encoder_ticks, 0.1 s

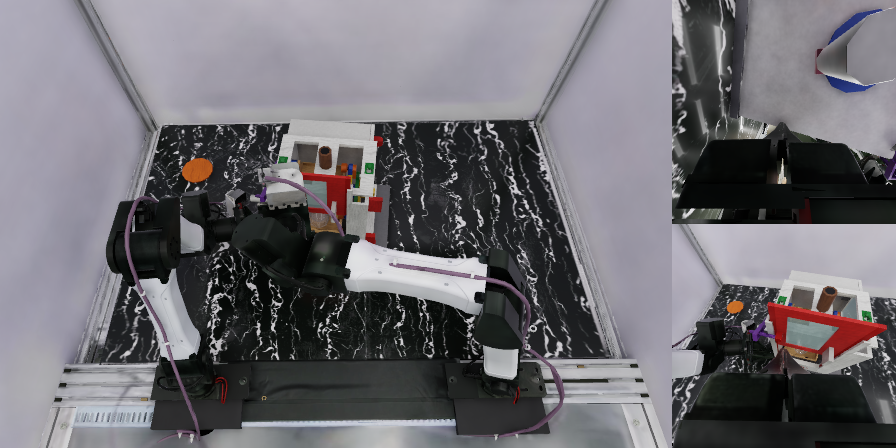R joints 74 108 100 -26 63 30, 260 110 292, 96 12 -24, 12 -99 1, 0. L joints 4 115 43 29 75 -61, 325 164 77, 26 -95 -18, 26 -11 96, 0. Camera -183 11 959, 52 1 -86, 0 -100 -1
2891,3277,3187,1757,2768,2394,0,2094,3358,2532,2377,2904,1358,0

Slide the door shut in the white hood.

2886,3292,3207,1733,2770,2408,0,2139,3333,2511,2438,2869,1315,0
